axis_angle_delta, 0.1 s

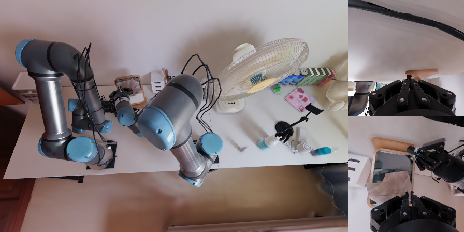R 357 175 174, 83 30 -46, -34 94 1, 9. L 310 167 23, 19 -84 -51, 98 22 1, 0. Camera -187 -97 950, 42 -4 -91, -5 -100 2

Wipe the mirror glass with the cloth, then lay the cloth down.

right position: 0.3 0.1 0.0; rotation: -0.14 -0.72 0.68 0.3; gripper: 0.0
left position: 0.0 0.1 -0.3; rotation: 0.53 0.78 0.33 0.5; gripper: 0.0
